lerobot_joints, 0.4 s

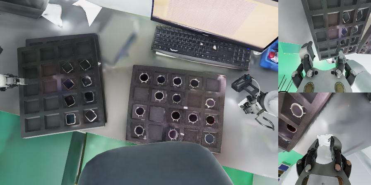R joints -48 0 32 -105 -13 -11 55, 331 -438 80, 16 9 -98, 50 -86 0, 38. L joints 50 -31 -71 -85 17 5 -87, 458 431 192, 24 -17 -96, -3 -98 17, 72. Camera 191 4 994, 24 -2 -97, -7 -100 0
{"right_j1.pos": -48.4, "right_j2.pos": 0.1, "right_j3.pos": 32.1, "right_j4.pos": -105.2, "right_j5.pos": -13.4, "right_j6.pos": -10.6, "right_j7.pos": 54.8, "right_grip.pos": 32, "left_j1.pos": 49.9, "left_j2.pos": -30.7, "left_j3.pos": -71.2, "left_j4.pos": -85.2, "left_j5.pos": 17.1, "left_j6.pos": 4.8, "left_j7.pos": -86.8, "left_grip.pos": 60}

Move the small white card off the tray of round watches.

{"right_j1.pos": -50.9, "right_j2.pos": 9.2, "right_j3.pos": 27.7, "right_j4.pos": -109.9, "right_j5.pos": -3.8, "right_j6.pos": 2.3, "right_j7.pos": 47.6, "right_grip.pos": 30, "left_j1.pos": 22.8, "left_j2.pos": -33.8, "left_j3.pos": -35.0, "left_j4.pos": -58.5, "left_j5.pos": 7.1, "left_j6.pos": -0.2, "left_j7.pos": -87.7, "left_grip.pos": 45}
